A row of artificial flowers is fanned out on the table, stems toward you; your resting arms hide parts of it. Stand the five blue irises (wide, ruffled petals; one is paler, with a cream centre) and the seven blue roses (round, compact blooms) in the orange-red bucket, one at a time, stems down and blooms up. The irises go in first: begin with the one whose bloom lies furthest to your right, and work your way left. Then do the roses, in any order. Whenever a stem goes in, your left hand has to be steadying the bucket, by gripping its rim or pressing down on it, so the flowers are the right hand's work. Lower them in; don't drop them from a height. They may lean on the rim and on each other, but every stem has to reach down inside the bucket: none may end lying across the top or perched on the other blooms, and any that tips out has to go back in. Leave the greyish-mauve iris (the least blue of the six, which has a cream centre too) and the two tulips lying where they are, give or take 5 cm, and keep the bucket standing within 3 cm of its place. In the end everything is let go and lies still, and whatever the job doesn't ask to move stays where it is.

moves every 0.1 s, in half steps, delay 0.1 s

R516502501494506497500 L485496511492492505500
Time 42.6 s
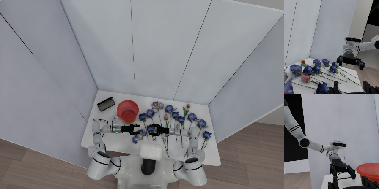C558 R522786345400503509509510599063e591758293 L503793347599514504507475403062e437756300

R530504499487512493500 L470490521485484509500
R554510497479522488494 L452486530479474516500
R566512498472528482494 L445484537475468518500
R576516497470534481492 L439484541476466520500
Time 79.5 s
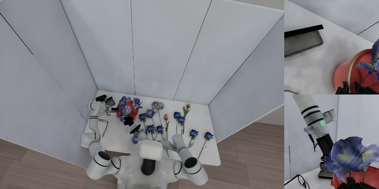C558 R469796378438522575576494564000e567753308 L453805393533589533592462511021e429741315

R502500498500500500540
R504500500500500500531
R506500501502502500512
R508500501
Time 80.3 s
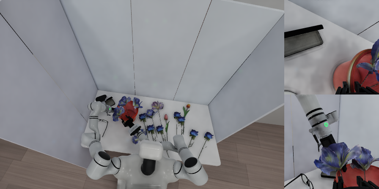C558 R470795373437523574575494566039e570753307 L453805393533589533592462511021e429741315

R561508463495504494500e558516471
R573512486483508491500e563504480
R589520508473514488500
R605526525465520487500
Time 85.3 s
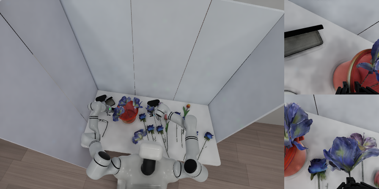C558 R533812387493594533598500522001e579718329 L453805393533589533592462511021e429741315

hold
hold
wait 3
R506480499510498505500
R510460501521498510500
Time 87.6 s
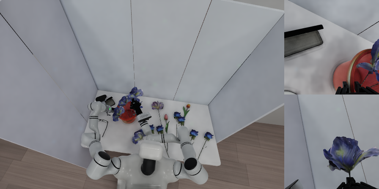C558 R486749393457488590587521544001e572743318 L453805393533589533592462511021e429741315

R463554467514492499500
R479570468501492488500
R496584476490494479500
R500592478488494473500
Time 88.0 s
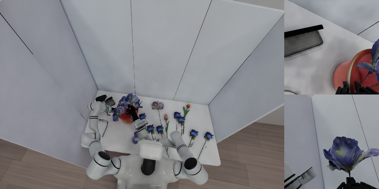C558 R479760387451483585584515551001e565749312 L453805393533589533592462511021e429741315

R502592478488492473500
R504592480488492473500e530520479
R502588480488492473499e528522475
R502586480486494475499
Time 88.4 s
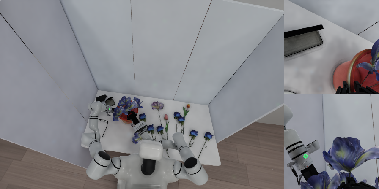C558 R478779382444500583583502556001e569751311 L453805393533589533592462511021e429741315

R503568484488494481499
R501554484491494485499
R501544488495496486500e508518479
R499538490495498488500e508520473
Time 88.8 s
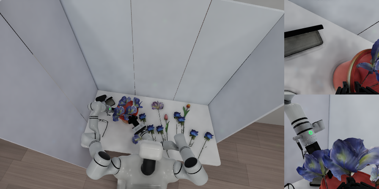C558 R479792379442514580580494559001e572752309 L453805393533589533592462511021e429741315

R501524492496500496500
R500506496
R500500498
hold
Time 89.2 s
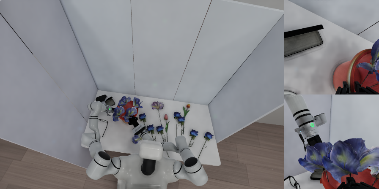C558 R479795378442517580580492560001e572754306 L453805393533589533592462511021e429741315

hold
hold
R498500498498500500540
R500500498498500500540
R502500498500500500530
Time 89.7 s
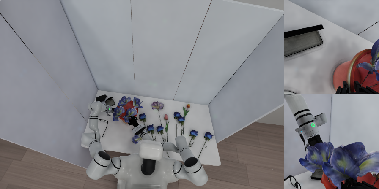C558 R479795378442517579580493560019e573754306 L453805393533589533592462511021e429741315

R504502500500500500511e505510486
R504502500e506512481
R504504496
R516506473498500496500
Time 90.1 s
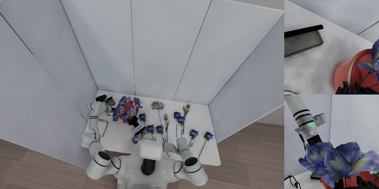C558 R479796378442517580580493560038e574756303 L453805393533589533592462511021e429741315

R532510451494500495500
R549520445489502493500
R557522445487504493500e558514457
R539518462475502484500e544502478
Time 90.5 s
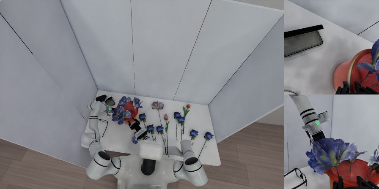C558 R485797368442523578579492561039e581757301 L453805393533589533592462511021e429741315

R525514482462502477500
R509506491454502478500
R505506494454500474500
R505502488456500474495
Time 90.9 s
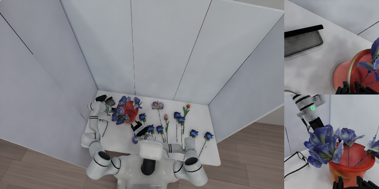C558 R490800364449552569579496561039e584752306 L453805393533589533592462511021e429741315

R507502483458500474495
R514508473458498474494
R521508466457500472500e459420560
R543520442457500470495e470434545
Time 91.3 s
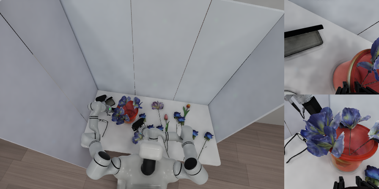C558 R493803359463579548579501561033e577739320 L453805393533589533592462511021e429741315

R555524423459500471500
R567538416459502469494
R565540422459500467495
R551540435459498467495
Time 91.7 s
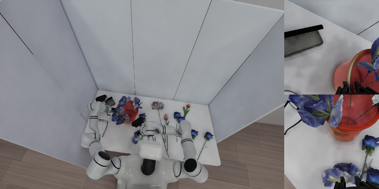C558 R505809345483596522581501559028e571731325 L453805393533589533592462511021e429741315

R536538449461498469500
R519530464470500477500
R510526471477500484500e450486498
R501514484487498493500e472486500
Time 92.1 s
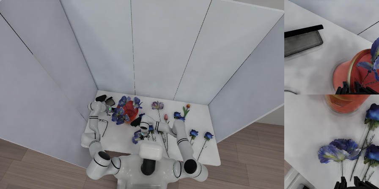C558 R513817337503600497581499558025e562729326 L453805393533589533592462511021e429741315

R494502495
R494498497
R496498496
R496498496
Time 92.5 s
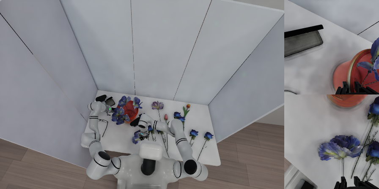C558 R513818335505600494581500559025e559728326 L453805393533589533592462511021e429741315

R496498496
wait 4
R493518509
R485538517
R485560517
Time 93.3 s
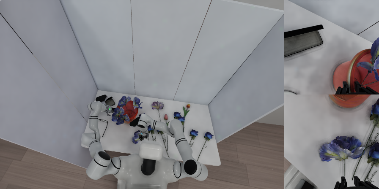C558 R512821337504600494580500559025e557729325 L453805393533589533592462511021e429741315

R487574513500498502500
R494568503
R499558494
R501546494e483510487
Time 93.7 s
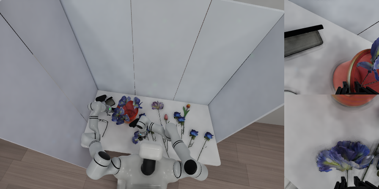C558 R510834339504600494580501560025e551733321 L453805393533589533592462511021e429741315

R502538496e483504489
R498518498502502500475
R498506498500502500475
R500502500500500500486
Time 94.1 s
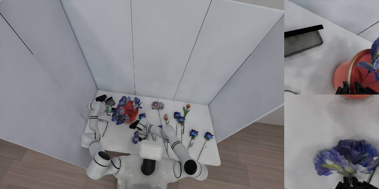C558 R510840338504600494580500560008e548735319 L453805393533589533592462511021e429741315

hold
hold
hold
R502474500
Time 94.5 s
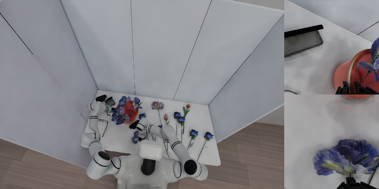C558 R510840338504600494580500560001e548734319 L453805393533589533592462511021e429741315

R502448500
R507412507
R507388509
R505392512
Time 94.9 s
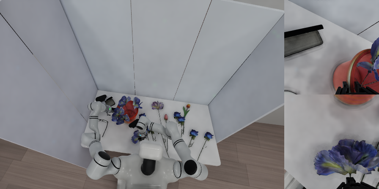C558 R510827337504600494580501560001e553729323 L453805393533589533592462511021e429741315

R507406511
R505448508e507458515
R503482508e503476508
R500496504
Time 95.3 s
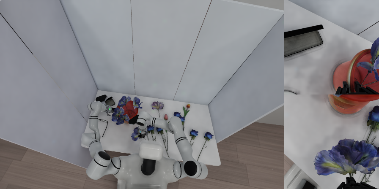C558 R510813338504600494580500560001e556720328 L453805393533589533592462511021e429741315

hold
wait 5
R498486504509502507499
R497472508517504513499
R496452528528506518499
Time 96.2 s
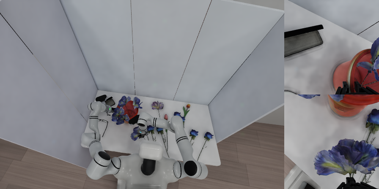C558 R509810338500600498581501559001e559718329 L453805393533589533592462511021e429741315

R492434543536508523499
R485420560540506527499
R482414568540506527499
R477410576542508526499
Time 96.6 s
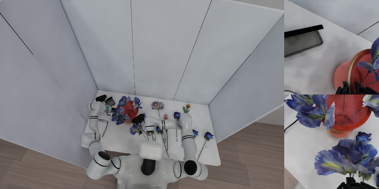C558 R506796346484596524584500555001e571713331 L453805393533589533592462511021e429741315

R475408578542508526499
R471406583541508529499
R471406587541508529499
R470410591540508527499
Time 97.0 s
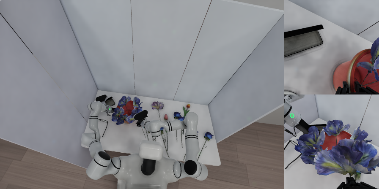C558 R500777363469580552587502550001e577709331 L453805393533589533592462511021e429741315

R466412591540508527499
R468422589540508525499
R467432585538508525499e492516499
R467448583536508525499e490530497
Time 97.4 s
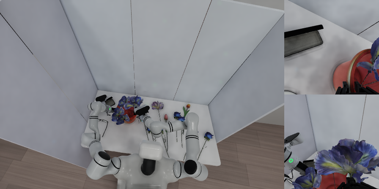C558 R494759382460554574589505545001e578711331 L453805393533589533592462511021e429741315

R465456583536506523499
R473490557534506525499
R481512536534506527499
R488550505524504518499
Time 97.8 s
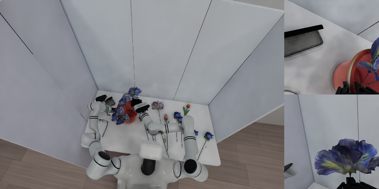C558 R489751398458524587591511541001e576722329 L453805393533589533592462511021e429741315

R495566486515502511499
R498584476506498503499
R504592474
R504592474498496500499
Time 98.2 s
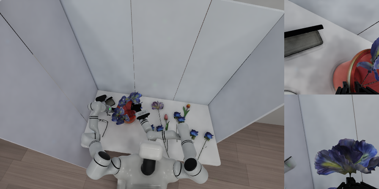C558 R488765396457512590590513541001e574737322 L453805393533589533592462511021e429741315

R502590474
R504586478
R502584476500498498499e490552453
R500570478e494548452
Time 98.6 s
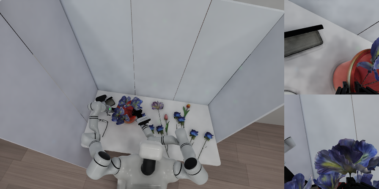C558 R490782393456512589590513543001e572746315 L453805393533589533592462511021e429741315

R500560480
R499544484
R497536486500496500499
R497520490e500518478
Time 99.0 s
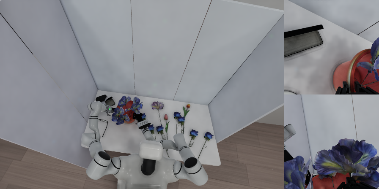C558 R490793390455512589589513543001e570752309 L453805393533589533592462511021e429741315

R497508494e502514482
R498504496
R498502498
hold
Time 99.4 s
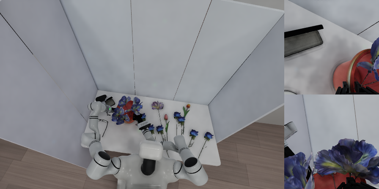C558 R490795389454512588589512544001e571754307 L453805393533589533592462511021e429741315

hold
R500502498500500500539
R500502498500500500539
R500502496500500500531
R502500496500500500511e505512484
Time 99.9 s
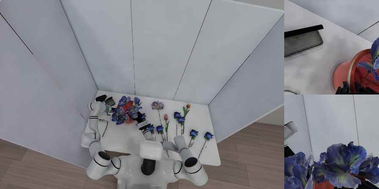C558 R490795389454512588589512544033e571754306 L453805393533589533592462511021e429741315

R502500496e506514481
R503504494
R512508473496500498500
R522514454494500497500
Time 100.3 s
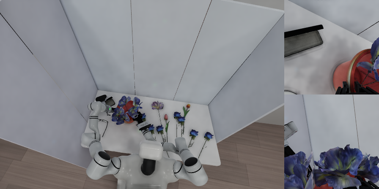C558 R490795387454513588589512545039e572756303 L453805393533589533592462511021e429741315

R537522447492502497500
R545522444492504495500e550520453
R536520455479502490500e551512463
R527518469467502487500
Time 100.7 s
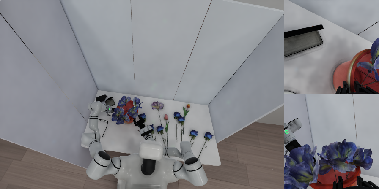C558 R495798376455520587589511544039e580758299 L453805393533589533592462511021e429741315

R521512484459502486500
R515512493456500482500
R510506495456500482495
R507506493456500484495
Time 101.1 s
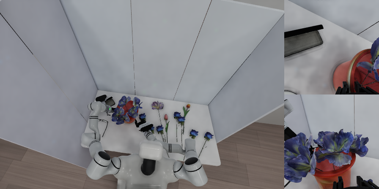C558 R499801372459550577591512540038e585754304 L453805393533589533592462511021e429741315

R519518484456500484491
R534530479458502482494e495438561
R553546483462508477492e486446549
R560552493465512471495
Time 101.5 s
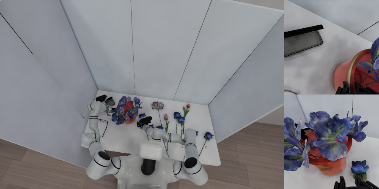C558 R504806368468576557593513535030e582743316 L453805393533589533592462511021e429741315

R552554493465512471494
R534548493466510475500
R519542492475506484500
R511534491481502490500
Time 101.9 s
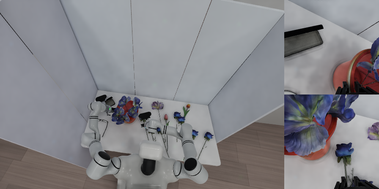C558 R514818367488591539597502525024e575737322 L453805393533589533592462511021e429741315

R505520494490500495500
R498502498
R496498498
hold
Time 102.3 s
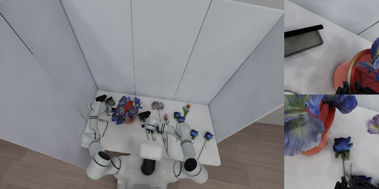C558 R516821366492594533597500525024e572736322 L453805393533589533592462511021e429741315

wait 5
R500506520505502512500
R501510540508502523500
R507540552506502520500
R498564550503502512500
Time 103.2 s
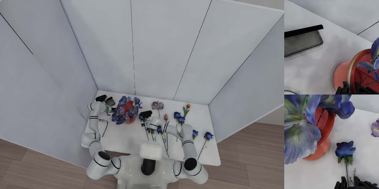C558 R514823371483592536596509525024e575738321 L453805393533589533592462511021e429741315

R487566531
R481558518
R483544514
R483534510e464496503
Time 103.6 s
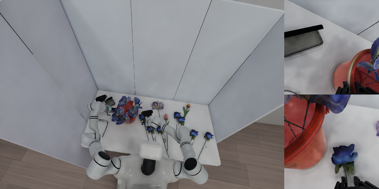C558 R514835378480591537596512524023e571742319 L453805393533589533592462511021e429741315

R488516505500500500476e480492506
R494502505502500500476
R498500502502500500487
hold
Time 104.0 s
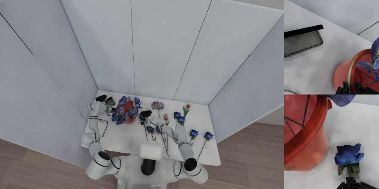C558 R512838379480591537596512524002e567741319 L453805393533589533592462511021e429741315

hold
hold
R502480500
R502460500
R512436505
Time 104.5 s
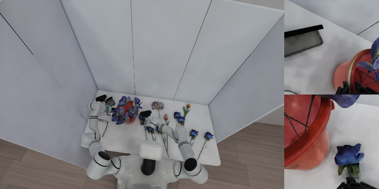C558 R511836378479591537596512525001e568740320 L453805393533589533592462511021e429741315

R520420504
R536414499
R551416491e572450518
R553430491e563454513
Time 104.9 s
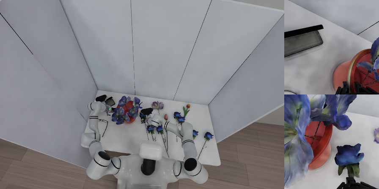C558 R514820376478591537596513525001e577734323 L453805393533589533592462511021e429741315

R548440496
R526466500
R516490503
R506500501
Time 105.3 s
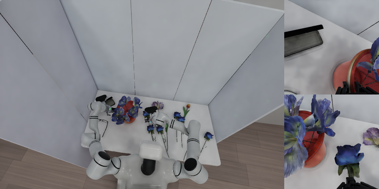C558 R520811375479591537596512525001e586728325 L453805393533589533592462511021e429741315

R504500502
R504500502
R504500502
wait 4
R514474497504500502499
R525448492510502503499
